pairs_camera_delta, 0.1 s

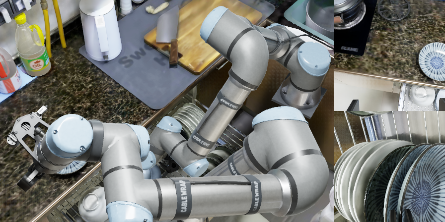R 23 117 1728, 32 -14 94, -64 70 32, 13. L -299 133 1034, -42 29 86, 55 -67 50, 88. Camera 1337, 0 -58 -81

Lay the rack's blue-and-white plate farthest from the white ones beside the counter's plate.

R: position x=+2 y=-2 z=+9 rotation rx=+0.1 ry=+0.0 rz=+0.1 grip=+1
